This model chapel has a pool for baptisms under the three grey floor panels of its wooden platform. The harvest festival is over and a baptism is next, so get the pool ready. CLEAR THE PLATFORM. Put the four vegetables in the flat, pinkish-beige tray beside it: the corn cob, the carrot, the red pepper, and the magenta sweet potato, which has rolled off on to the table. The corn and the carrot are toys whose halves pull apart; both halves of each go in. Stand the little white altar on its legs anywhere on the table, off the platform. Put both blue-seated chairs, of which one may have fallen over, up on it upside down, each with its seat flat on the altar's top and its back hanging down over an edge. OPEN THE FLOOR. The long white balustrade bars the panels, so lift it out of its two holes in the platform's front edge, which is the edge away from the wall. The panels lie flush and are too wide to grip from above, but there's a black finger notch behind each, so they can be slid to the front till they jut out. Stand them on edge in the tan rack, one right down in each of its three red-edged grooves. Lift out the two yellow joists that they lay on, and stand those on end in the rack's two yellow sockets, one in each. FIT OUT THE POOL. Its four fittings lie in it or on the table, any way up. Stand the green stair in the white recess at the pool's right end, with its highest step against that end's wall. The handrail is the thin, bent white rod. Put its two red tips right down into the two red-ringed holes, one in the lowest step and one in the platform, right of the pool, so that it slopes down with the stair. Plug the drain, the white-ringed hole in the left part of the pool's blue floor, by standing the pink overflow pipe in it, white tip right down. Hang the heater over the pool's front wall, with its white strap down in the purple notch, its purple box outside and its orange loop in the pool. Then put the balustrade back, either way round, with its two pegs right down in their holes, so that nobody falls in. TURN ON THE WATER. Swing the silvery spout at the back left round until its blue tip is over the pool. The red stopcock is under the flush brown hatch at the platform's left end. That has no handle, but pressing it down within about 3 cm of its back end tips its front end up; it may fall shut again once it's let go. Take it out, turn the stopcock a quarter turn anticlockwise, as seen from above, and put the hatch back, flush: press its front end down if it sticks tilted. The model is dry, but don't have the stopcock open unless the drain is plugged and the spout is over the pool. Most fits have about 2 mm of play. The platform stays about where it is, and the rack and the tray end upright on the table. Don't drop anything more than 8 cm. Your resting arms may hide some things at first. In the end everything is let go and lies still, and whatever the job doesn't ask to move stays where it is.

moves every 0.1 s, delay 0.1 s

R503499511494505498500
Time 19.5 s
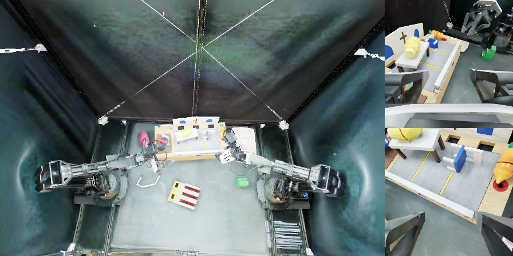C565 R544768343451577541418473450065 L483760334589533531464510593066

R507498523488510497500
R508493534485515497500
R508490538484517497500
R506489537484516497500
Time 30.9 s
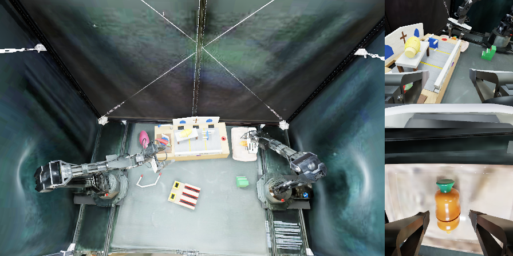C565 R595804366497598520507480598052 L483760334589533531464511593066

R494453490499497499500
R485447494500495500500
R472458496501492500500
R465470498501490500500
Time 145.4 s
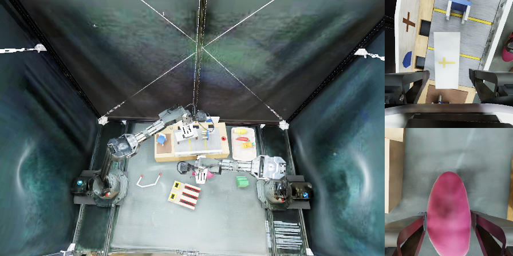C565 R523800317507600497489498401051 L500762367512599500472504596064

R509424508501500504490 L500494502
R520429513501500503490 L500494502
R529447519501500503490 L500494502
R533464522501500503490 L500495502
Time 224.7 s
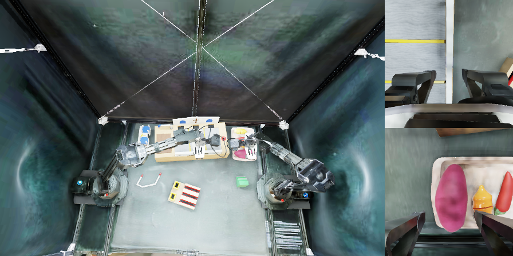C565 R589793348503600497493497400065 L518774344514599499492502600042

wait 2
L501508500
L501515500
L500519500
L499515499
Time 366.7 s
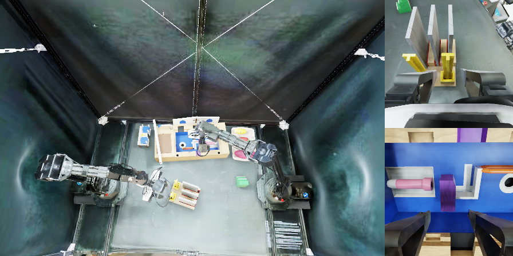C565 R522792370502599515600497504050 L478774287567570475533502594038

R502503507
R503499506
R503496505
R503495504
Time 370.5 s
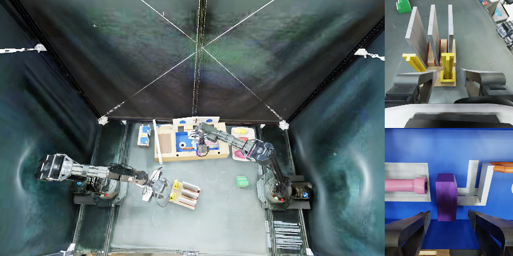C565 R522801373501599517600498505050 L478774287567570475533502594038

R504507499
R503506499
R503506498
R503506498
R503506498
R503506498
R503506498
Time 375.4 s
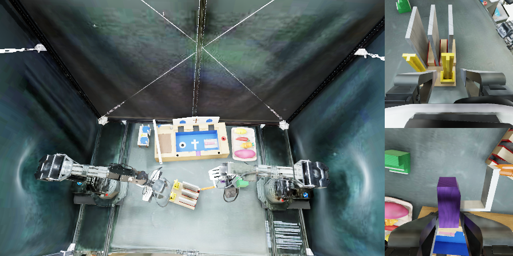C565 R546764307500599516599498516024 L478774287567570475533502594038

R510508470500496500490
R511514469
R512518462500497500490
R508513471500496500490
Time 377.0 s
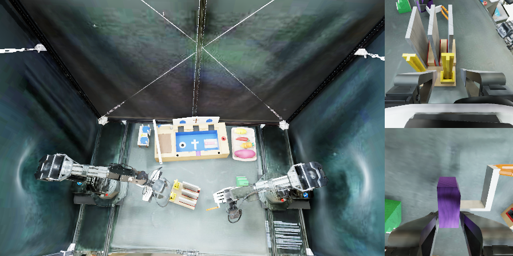C565 R553796289498599516598499520024 L478774287567570475533502594038

R502518497
R502515497
R502515497
R502515497
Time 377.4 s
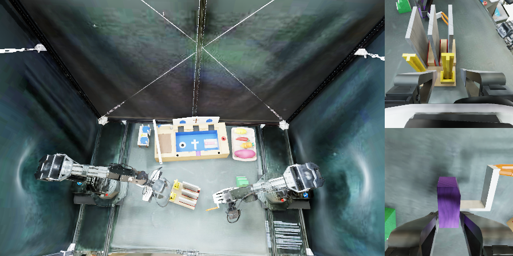C565 R553802289498599516598499520024 L478774287567570475533502594038

R503514497
R503513497
R502512497
R502513497
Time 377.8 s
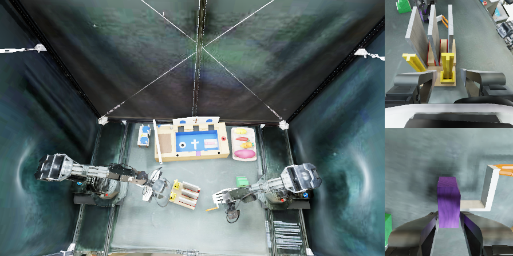C565 R553805289498599516598499520024 L478774287567570475533502594038

R503511497
R503508497
R503505497
R503504497
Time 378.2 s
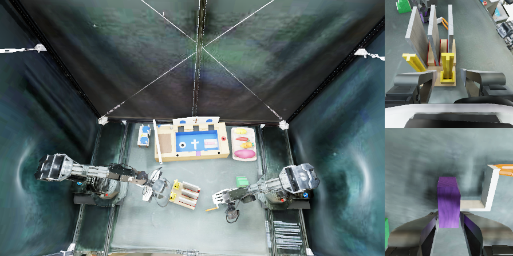C565 R553807289498599516598499520024 L478774287567570475533502594038

R503504497
R503504497
R503504497
R503504497
R502503498
R501502499
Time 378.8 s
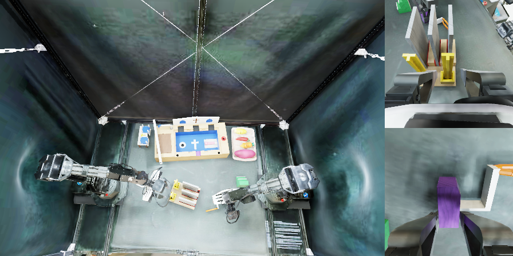C565 R553808288498599517598498521024 L478774287567570475533502594038

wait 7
R501501499500500500518
R500500499500500500518
R501500500500500500515
hold
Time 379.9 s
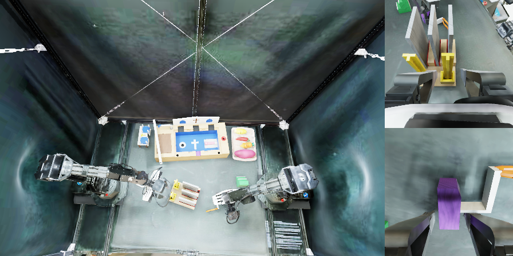C565 R554809288499599517598498521039 L478774287567570475533502594038

hold
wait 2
R500480499499500500500
R501461497498500500500
R498462498490500499500
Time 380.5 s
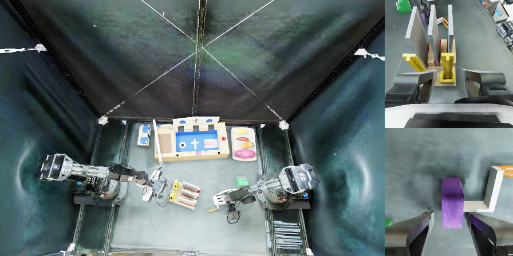C565 R555806288501599517598496521040 L478774287567570475533502594038

R494474500483500498500
R492485505479502497500
R492488506478503497500
R492490505477503497500
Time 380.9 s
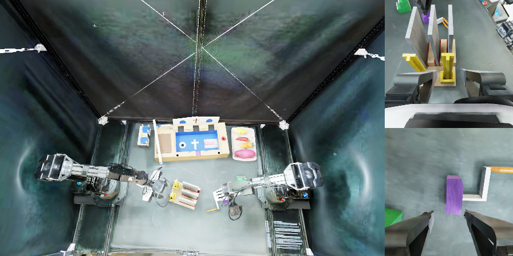C565 R555799287506600498597495524040 L478774287567570475533502594038

R493491505477503496500
R492492506477502496505
R493492506478502496505
R492491506478502496505
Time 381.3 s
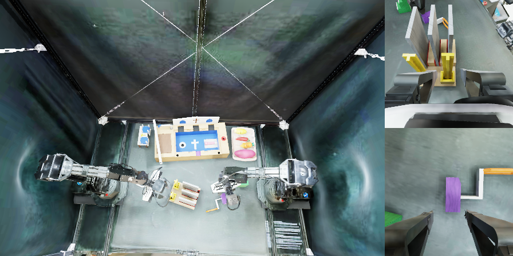C565 R555797289512595471597495524043 L478774287567570475533502594038

R493491505478501496500
R493491506477501496500
R494491507477501496500
R494491507477501496500
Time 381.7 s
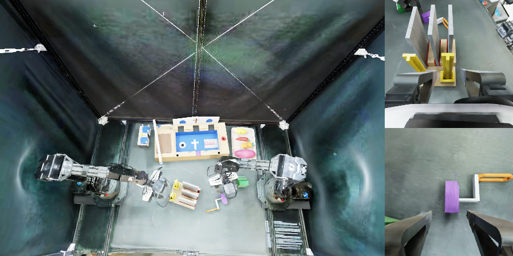C565 R554795290518583447597494525046 L478774287567570475533502594038

R493491508478502496500
R493491508478502496500
R494491508478501496500
R495496504484501498500
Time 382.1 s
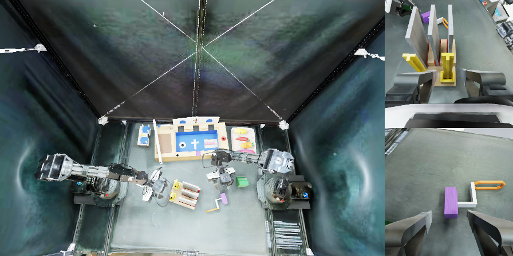C565 R553793292523564427597494525046 L478774287567570475533502594038

R496502500491501500500
R497504498495501501500
R497504498497500501500
R498505498
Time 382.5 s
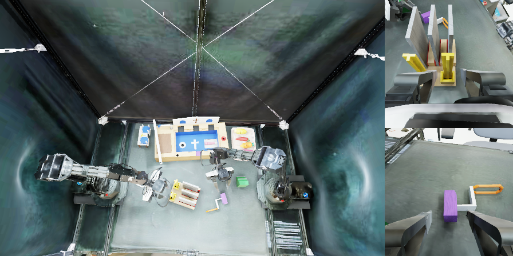C565 R553794291524555420597494525046 L478774287567570475533502594038

R498505497498501501500
R499505496497501501500
R499503496497500501500
R500501497
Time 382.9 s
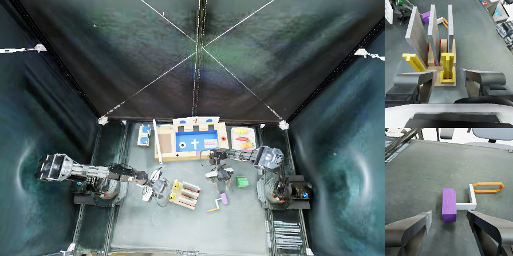C565 R553796291524553419597495525046 L478774287567570475533502594038

hold
R499498499
R499498499
R500498499
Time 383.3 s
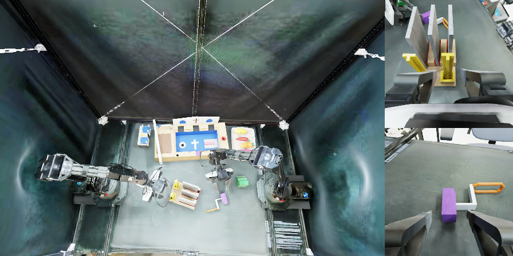C565 R553797290524552418597495525046 L478774287567570475533502594038

R500498499
R500498499
R500498499
R500498499
R500498500
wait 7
R501506497
R502512494
R503516492
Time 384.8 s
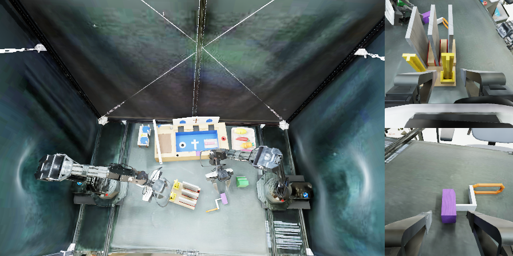C565 R553797290523552418597496525046 L478774287567570475533502594038

R503512493
R503511494
R503511495
R502511495
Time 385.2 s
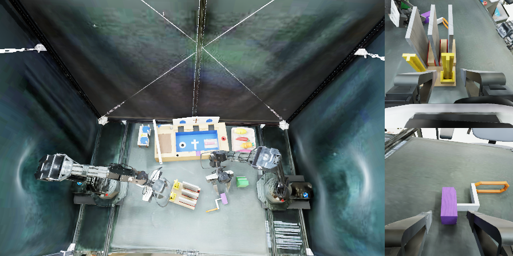C565 R554800288523552418597497525046 L478774287567570475533502594038

R503511495
R503511495
R503511494
R502509495
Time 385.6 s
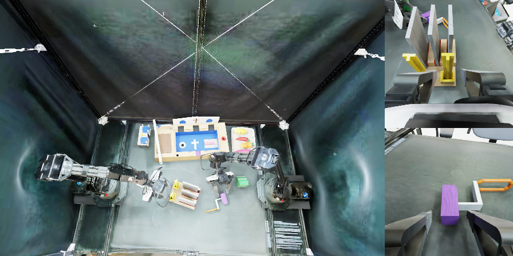C565 R554803287523552418597497525046 L478774287567570475533502594038

R501506496
R502504498
R502503499
R502503499
R501503499
R502503499
R502503499
R502503499
R502503499
R502503499
R501503499
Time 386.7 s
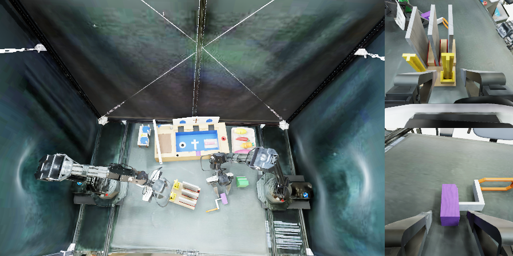C565 R554804286523552418597496525046 L478774287567570475533502594038

hold
hold
hold
hold
R500500500500499500460
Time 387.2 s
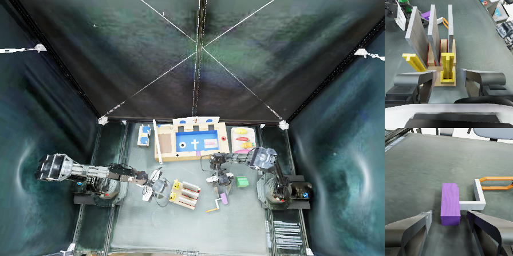C565 R555805286523552418597496525046 L478774287567570475533502594038

R500500500500499500460
R500500500500499500467
R499500500500499500477
R500500500500500500477
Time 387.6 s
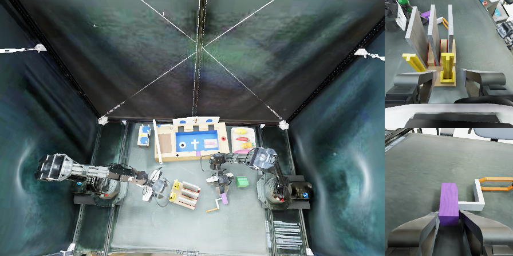C565 R555805286524552418597496525024 L478774287567570475533502594038

R500499501500500500477
R499476500
R499452501
R499434501
R498429501
R497428503
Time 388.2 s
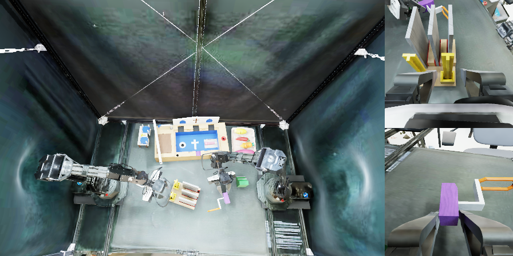C565 R556791285525550417596494526024 L478774287567570475533502594038

R496427503501500503490
R496426503502500503490
R495426503502501503490
R494428507504505501490
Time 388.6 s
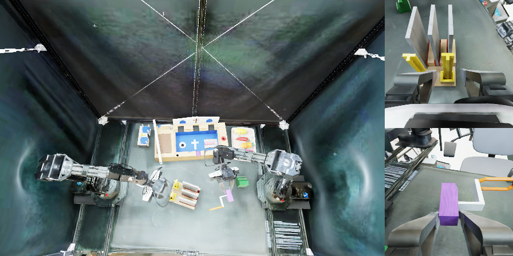C565 R555768286526551418596493526024 L478774287567570475533502594038

R493430510507508499490
R491448516510513498490
R490464519512515497490
R489480521514517496490
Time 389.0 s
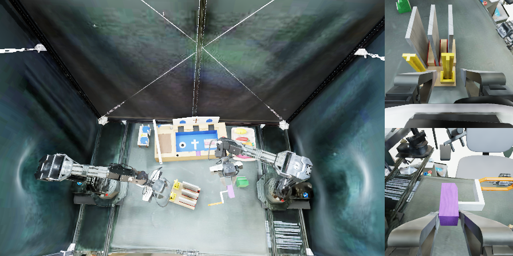C565 R553749288521557420598486516024 L478774287567570475533502594038

R489488522515517496490
R489492522515518496490
R488493522515518496490
R488493522515518496490
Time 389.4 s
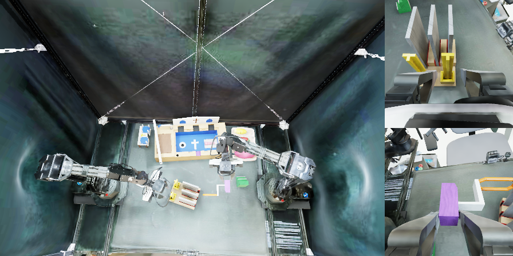C565 R550748294513568427597475494024 L478774287567570475533502594038

R488492522515518496490
R489492523515518496490
R489492523515518496490
R489492523515518496490
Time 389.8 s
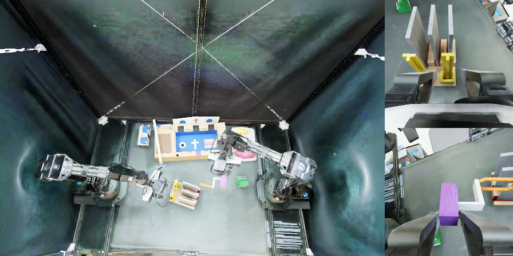C565 R546749300507578438590468471024 L478774287567570475533502594038

R488491522515517496490
R488491522515517496490
R488492521515516496490
R488493520515516496490
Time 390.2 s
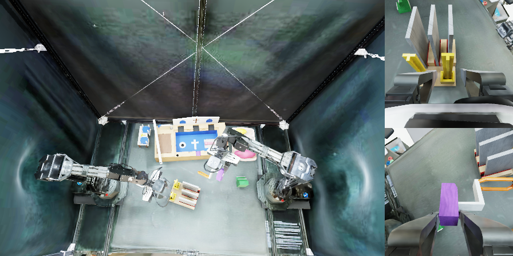C565 R543749308503587451578467447024 L478774287567570475533502594038

R487495520515516495490
R487496521515517495490
R487495521514517495490
R487495521514516495490
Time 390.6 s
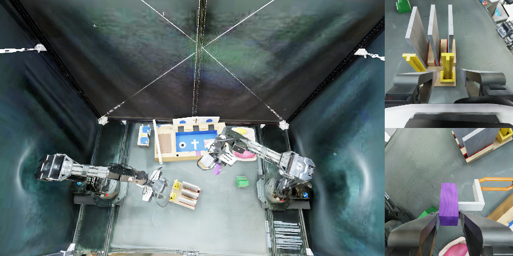C565 R541749314504594466563471428024 L478774287567570475533502594038

R488495521515516495490
R488494521515516495490
R488494521515516495490
R488494521514516495490
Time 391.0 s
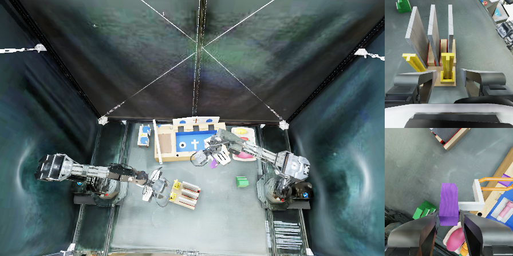C565 R537750321508598482545480413024 L478774287567570475533502594038

R488494521514517495490
R488494521515517495490
R487494521515516494490
R485500522514516493490
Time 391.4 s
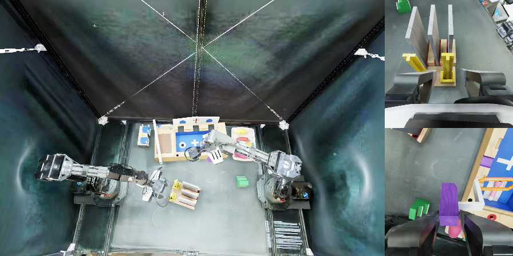C565 R535751328516599496525492403024 L478774287567570475533502594038

R483506523513516491490
R480516520508512491490
R479522516504508491490
R478526515502506492490
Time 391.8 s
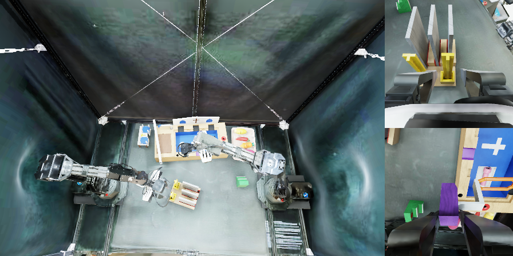C565 R529757335530595503509500400024 L478774287567570475533502594038

R485514510501504496490
R486513508501502498490
R486513508501502499490
R485516508501502498490
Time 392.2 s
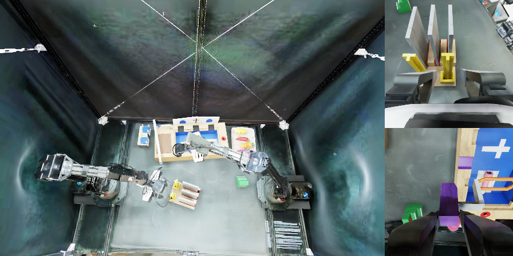C565 R525766337539592501506499400024 L478774287567570475533502594038

R487512507501502499490
R491504505
R493501503501501502490
R494501502502501503490
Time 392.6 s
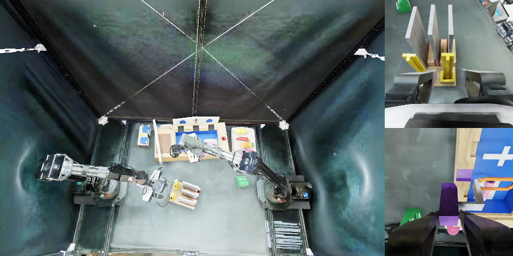C565 R522773338544590500505497400024 L478774287567570475533502594038

R494501501502501503490
R495501501502501504490
R496503500501501503490
R496502500502501503490
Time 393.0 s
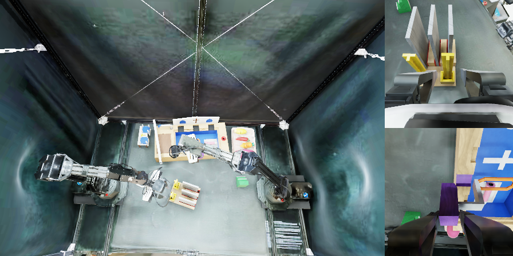C565 R521775338543590500504498400024 L478774287567570475533502594038

R496500500502501503490
R496498499502500503490
R497496500
R498494501
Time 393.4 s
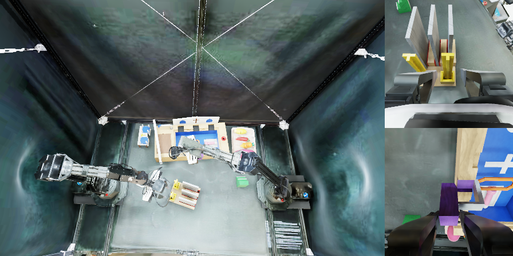C565 R520778338543590500504498400024 L478774287567570475533502594038

R498493500
R498493500
R498492501
R498491500
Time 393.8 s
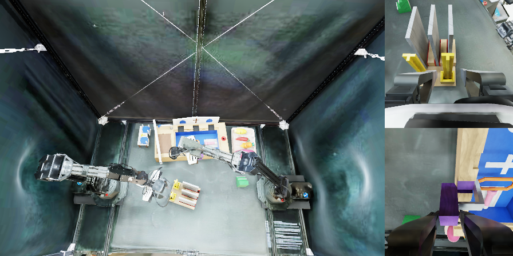C565 R520779338543590500504498400024 L478774287567570475533502594038

R498491501501501503490
R498491501501501503490
R497491501501501503490
R497490501501501503490
R497490501501501503490
R497490501501501503490
R497490501501500503490
R497491501501501503490
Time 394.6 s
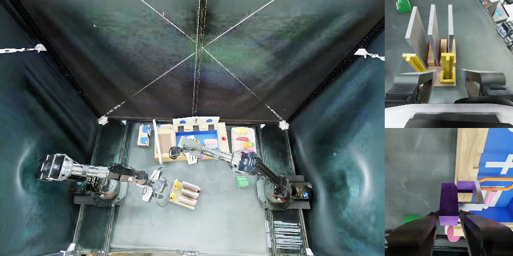C565 R520779338543590500504498400024 L478774287567570475533502594038

R497491501501501503490
R497491501501501503490
R497491501501501503490
R497491501501500503490
R497491501501500503490
R497491501501501503490
R497491501501501503490
R497491501501500503490
R497491501501500503490
R497491501501501503490
R497491501501501503490
R497491501501500503490
R497491501501500503490
R497491501501501503490
R497491501501501503490
R497491501501500503490
R497491501501500503490
R497491501501501503490
R497491501501501503490
R497491501501501503490
R497491501501501503490
R497491501501500503490
R497491501501500503490
R497491501501501503490
R497491501501501503490
R496495501501500503490
R496500501501501503490
R496504501501500503490
R497508501
R497510501
R498509501
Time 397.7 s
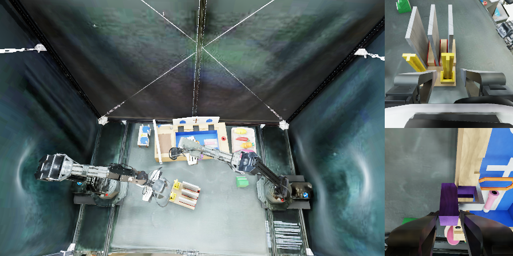C565 R520782338543590500504498400024 L478774287567570475533502594038

R498507501
R497504501502501502490
R497503501501501502490
R498503501
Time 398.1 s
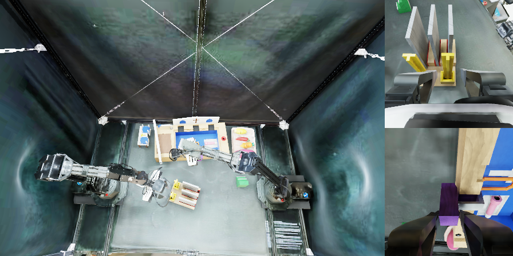C565 R520786338543590500504498400024 L478774287567570475533502594038

R498503501
R497504501
R499503501
hold
